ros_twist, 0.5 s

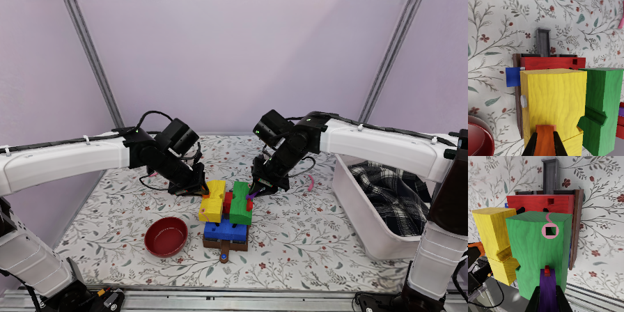R 234 -37 179, 3 47 -88, -9 -88 -47, 15. L 247 106 164, 21 -46 -86, -8 -89 46, 15. Camera -172 9 649, 77 2 -64, 2 -100 -1

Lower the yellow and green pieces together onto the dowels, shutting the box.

right_twist: {linear: {x: 0.001, y: 0.004, z: -0.009}, angular: {x: 0.00, y: 0.00, z: 0.00}}
right_gripper: {position: 0.000}
left_twist: {linear: {x: 0.000, y: -0.006, z: -0.009}, angular: {x: 0.00, y: 0.00, z: 0.00}}
left_gripper: {position: 0.000}
